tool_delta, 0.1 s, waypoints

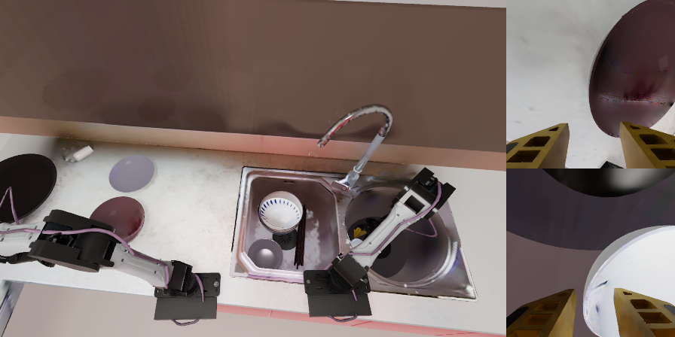R 411 1078 356, -52 84 -17, 23 -6 -97, 30. L -531 836 265, 25 89 38, 55 -45 70, 40. Camera 1145, 0 84 54, 100 1 0

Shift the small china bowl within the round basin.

R496497509502499500499 L504510469503505503500
